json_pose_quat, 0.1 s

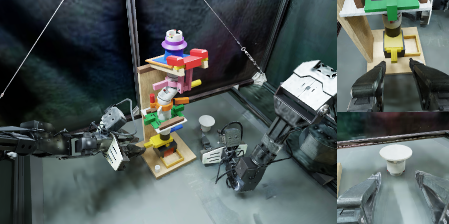R 209 -185 30, 98 -17 -8, -17 -98 0, 53. L 208 77 101, 10 -87 -49, -99 -10 -1, 38. Camera -225 189 633, 67 -32 -67, -42 -91 1
{"right": {"position": [0.209, -0.185, 0.030], "rotation": [0.059, 0.731, -0.064, 0.676], "gripper": 0.053}, "left": {"position": [0.208, 0.077, 0.101], "rotation": [0.336, 0.638, -0.579, 0.380], "gripper": 0.038}}

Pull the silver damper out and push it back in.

{"right": {"position": [0.209, -0.185, 0.029], "rotation": [0.059, 0.732, -0.065, 0.676], "gripper": 0.054}, "left": {"position": [0.211, 0.081, 0.093], "rotation": [0.334, 0.648, -0.574, 0.372]}}
